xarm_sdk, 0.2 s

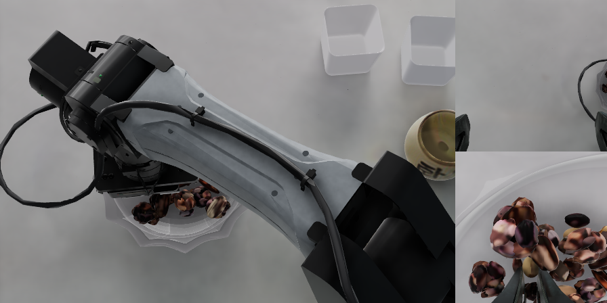R 282 95 28, -1 0 -100, 12 -99 0, 13. L 273 328 306, 46 1 -89, 1 -100 -1, 98. Camera 63 11 772, 32 0 -95, 1 -100 0
right.set_servo_cartesian([281.6, 94.8, 28.0, 179.8, 0.6, 6.7])
right.set_gripper_position(110)
left.set_servo_cartesian([272.9, 328.3, 306.2, -179.6, -27.2, 0.2])
left.set_gripper_position(850)

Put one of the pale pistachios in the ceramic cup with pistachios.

right.set_servo_cartesian([279.8, 92.1, 22.6, 178.9, 1.3, 6.7])
right.set_gripper_position(47)
left.set_servo_cartesian([272.9, 328.3, 306.3, -179.6, -27.2, 0.2])
